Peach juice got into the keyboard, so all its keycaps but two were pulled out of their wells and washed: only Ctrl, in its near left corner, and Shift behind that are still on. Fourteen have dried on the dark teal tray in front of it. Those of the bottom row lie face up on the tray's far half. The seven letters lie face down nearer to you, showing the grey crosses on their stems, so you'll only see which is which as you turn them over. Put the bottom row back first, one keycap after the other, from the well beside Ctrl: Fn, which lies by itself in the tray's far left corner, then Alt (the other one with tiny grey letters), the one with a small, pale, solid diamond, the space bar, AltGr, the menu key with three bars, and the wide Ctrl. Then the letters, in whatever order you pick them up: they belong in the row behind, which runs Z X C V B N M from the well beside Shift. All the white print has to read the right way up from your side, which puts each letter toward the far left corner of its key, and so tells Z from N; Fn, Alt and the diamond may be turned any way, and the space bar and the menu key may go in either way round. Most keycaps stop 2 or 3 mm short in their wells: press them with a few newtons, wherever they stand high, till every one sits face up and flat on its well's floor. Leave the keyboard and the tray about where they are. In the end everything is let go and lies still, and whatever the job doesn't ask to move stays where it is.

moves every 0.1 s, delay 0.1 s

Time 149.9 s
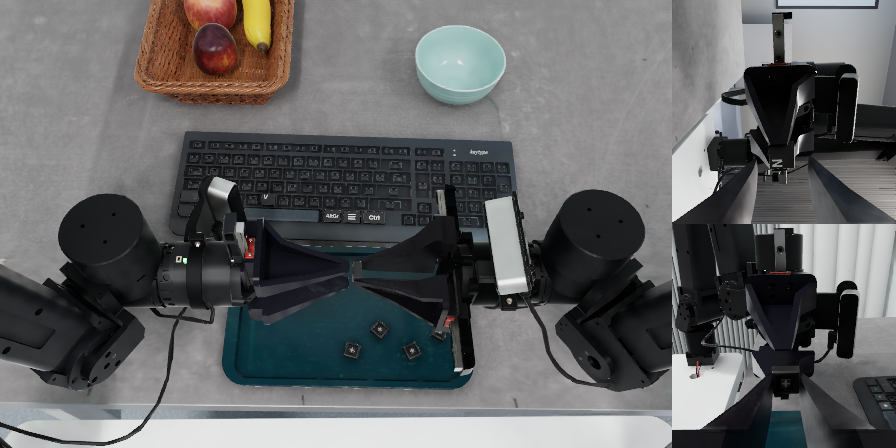C561 R507615306400502501501502600015 L509613302600500499500400495027

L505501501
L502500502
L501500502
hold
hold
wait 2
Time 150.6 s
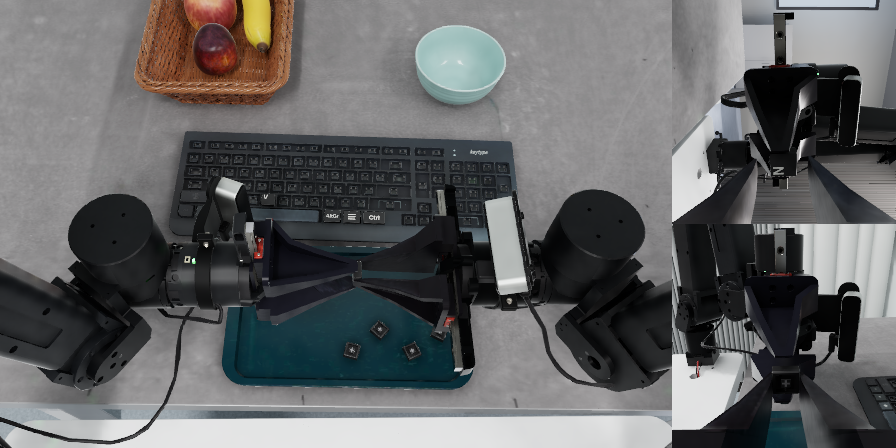C561 R507615306400502501501502600015 L510613302600500500500400495027

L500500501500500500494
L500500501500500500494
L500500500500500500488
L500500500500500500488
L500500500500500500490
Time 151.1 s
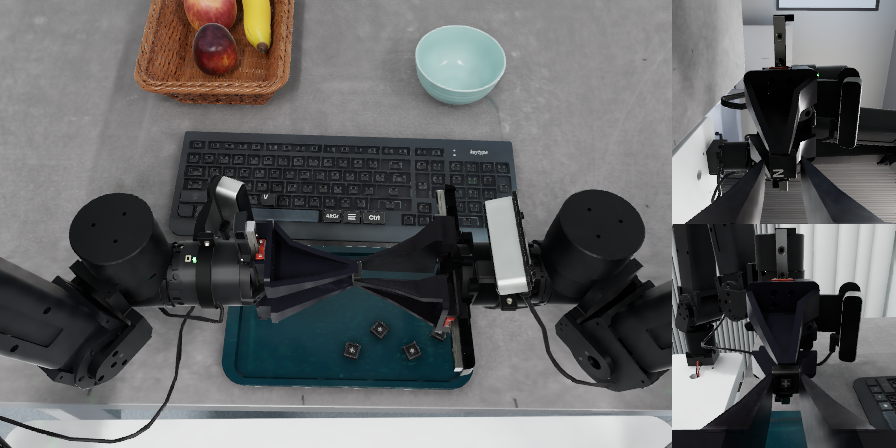C561 R507615306400502501501502600015 L510613302600500500500400495014

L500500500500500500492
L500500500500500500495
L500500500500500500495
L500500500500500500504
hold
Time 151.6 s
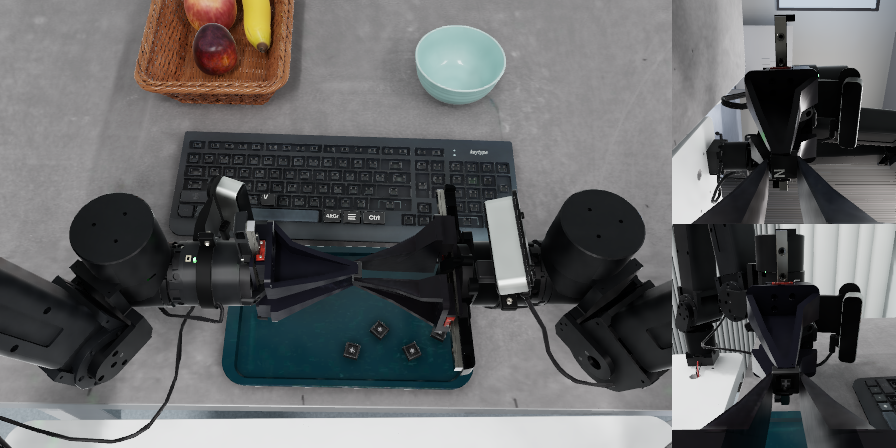C561 R507615306400502501501502600015 L510613302600500500500400495014

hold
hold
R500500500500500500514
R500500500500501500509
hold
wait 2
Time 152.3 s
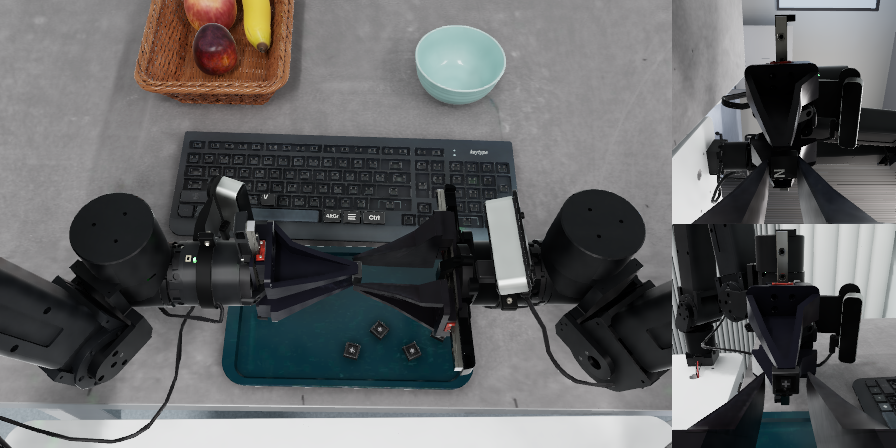C561 R507615306400502501501502600024 L510613302600500500500400495014

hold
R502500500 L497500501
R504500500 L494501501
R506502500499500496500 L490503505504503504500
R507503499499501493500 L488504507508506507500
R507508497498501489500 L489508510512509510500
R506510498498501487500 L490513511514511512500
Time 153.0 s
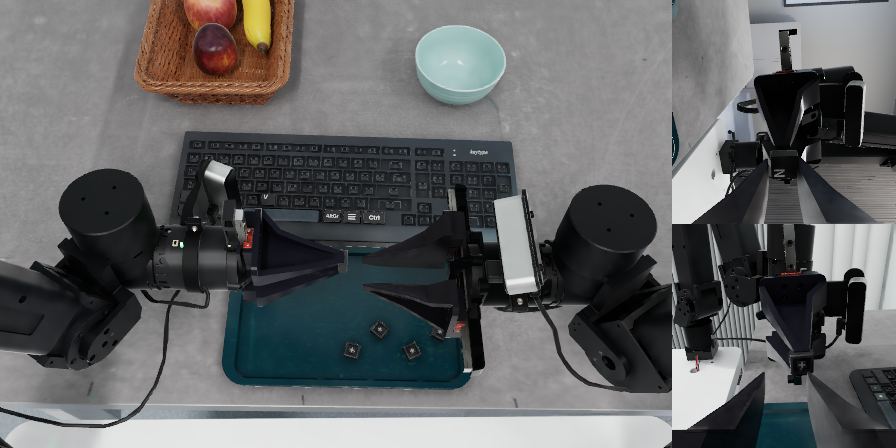C561 R510615305400508503503503600024 L506614306600508496507401486014

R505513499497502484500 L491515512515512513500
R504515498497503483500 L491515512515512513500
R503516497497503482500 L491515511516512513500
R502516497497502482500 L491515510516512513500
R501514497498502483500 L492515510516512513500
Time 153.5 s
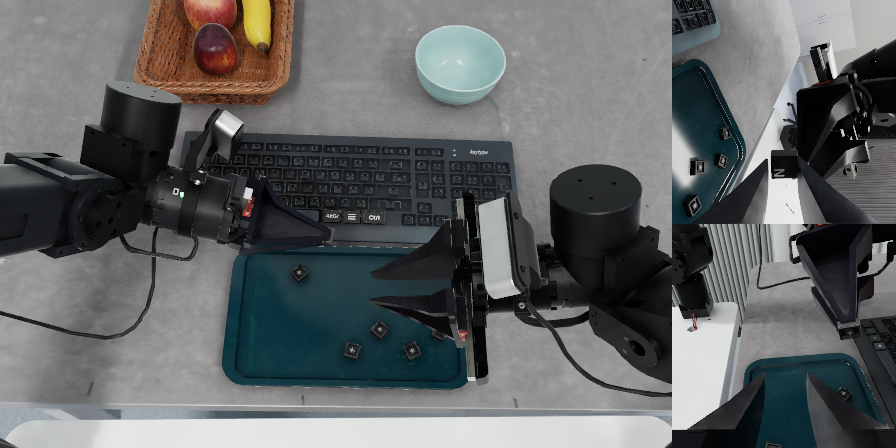C561 R511621304407537505509507599024 L503621314593533483523413457014

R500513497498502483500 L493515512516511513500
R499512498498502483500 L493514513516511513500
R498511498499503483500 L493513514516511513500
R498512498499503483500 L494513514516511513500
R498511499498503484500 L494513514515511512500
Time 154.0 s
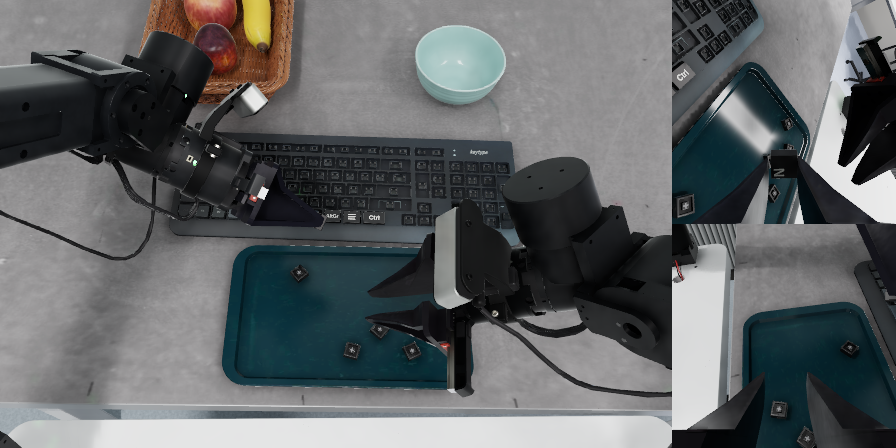C561 R511626302419559507513507599024 L500628321581555481531431434014

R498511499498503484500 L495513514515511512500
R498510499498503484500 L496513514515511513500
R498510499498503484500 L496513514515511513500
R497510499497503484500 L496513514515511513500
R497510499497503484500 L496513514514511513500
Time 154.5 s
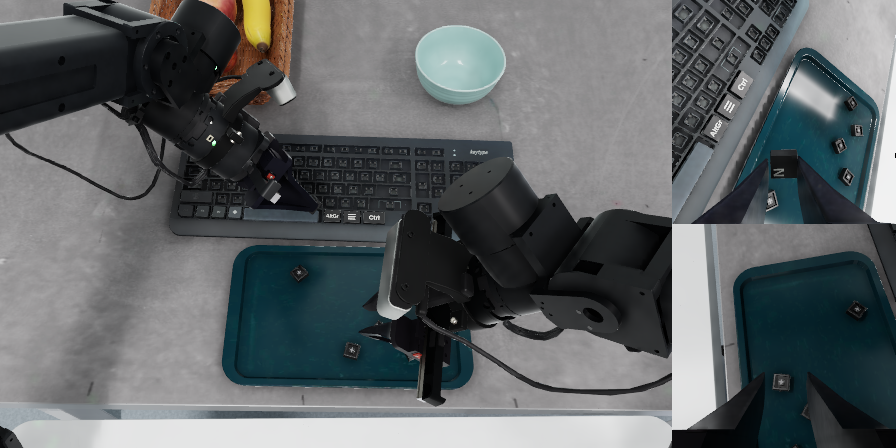C561 R509632301438579507518506598024 L497635330565575485530457415014

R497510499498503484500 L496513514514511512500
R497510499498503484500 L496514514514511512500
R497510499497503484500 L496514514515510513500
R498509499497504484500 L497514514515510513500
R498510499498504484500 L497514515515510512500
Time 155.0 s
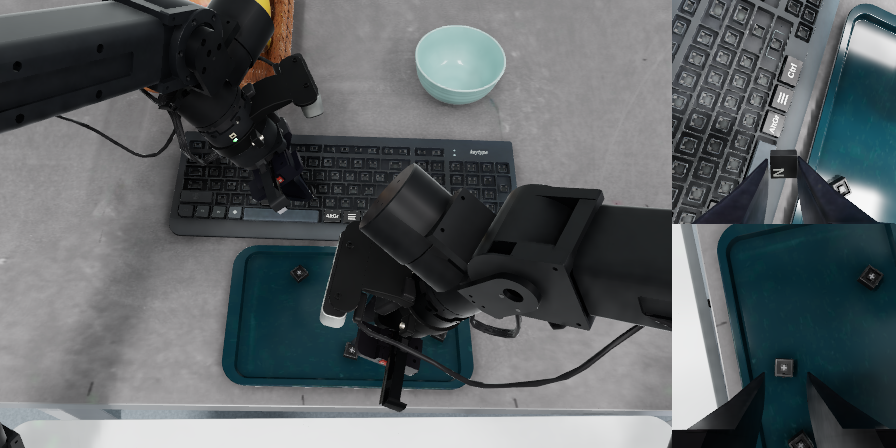C561 R508637300462592506523504597024 L494642337546589496520485403014

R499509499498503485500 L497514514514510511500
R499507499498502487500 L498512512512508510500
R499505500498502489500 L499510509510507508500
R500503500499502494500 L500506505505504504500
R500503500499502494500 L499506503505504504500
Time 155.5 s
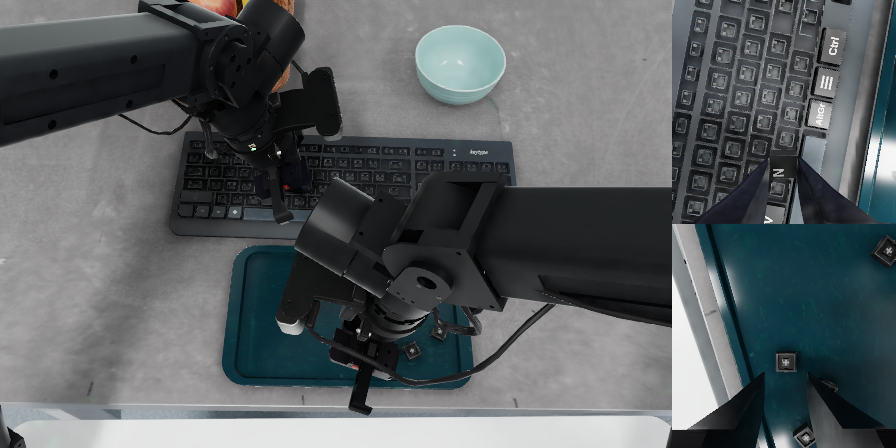C561 R507641300481598504527501596024 L493647344532594509508507401014

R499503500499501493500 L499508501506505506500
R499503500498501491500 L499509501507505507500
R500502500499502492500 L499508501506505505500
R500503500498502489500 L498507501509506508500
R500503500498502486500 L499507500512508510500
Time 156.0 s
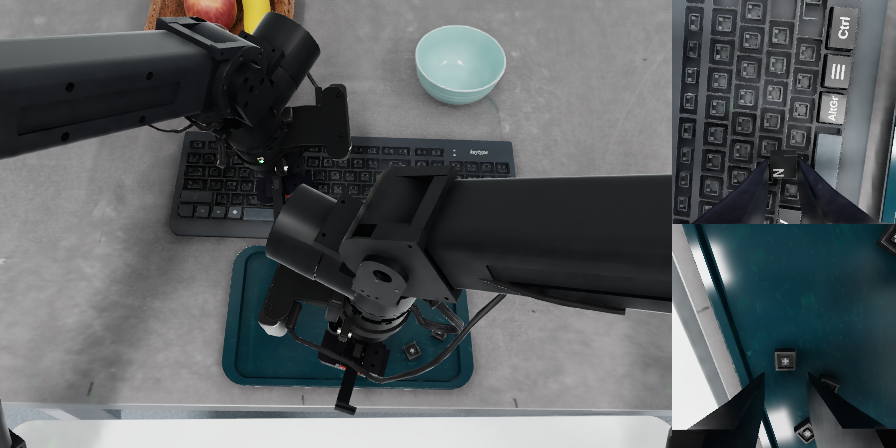C561 R506642300495600502529499596024 L491651345522596520497521402014

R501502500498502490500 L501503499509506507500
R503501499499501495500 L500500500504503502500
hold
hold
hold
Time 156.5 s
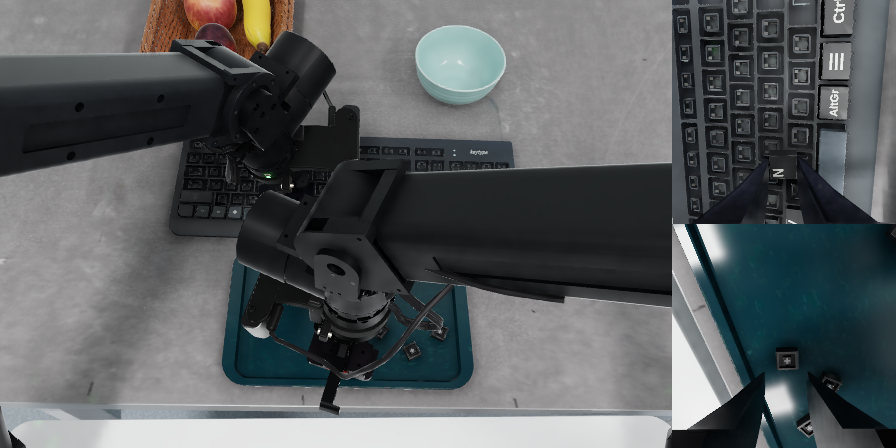C561 R506643299501600501530498595024 L491652346519595525492527404014

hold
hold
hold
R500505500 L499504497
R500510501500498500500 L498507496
